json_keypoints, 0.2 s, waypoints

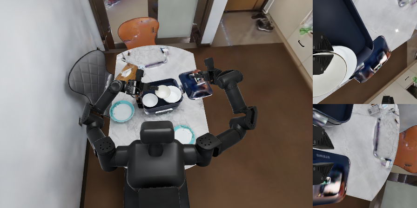R 629 -346 271, 65 29 -70, 42 -91 0, 27. L 528 -30 244, 33 -65 -68, -52 -73 45, 6. Camera -187 13 1293, 49 -3 -87, -4 -100 1
{"right": {"points": [551.6, -380.8, 355.2, 619.3, -324.3, 270.5, 638.8, -366.8, 270.6]}, "left": {"points": [487.9, 48.2, 325.8, 521.2, -39.9, 250.3, 534.9, -20.8, 238.6]}}

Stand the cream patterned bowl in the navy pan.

{"right": {"points": [551.4, -380.6, 355.1, 619.1, -323.9, 270.4, 638.7, -366.7, 270.5]}, "left": {"points": [520.0, 76.5, 317.1, 568.9, -2.2, 240.2, 576.7, 13.9, 231.3]}}
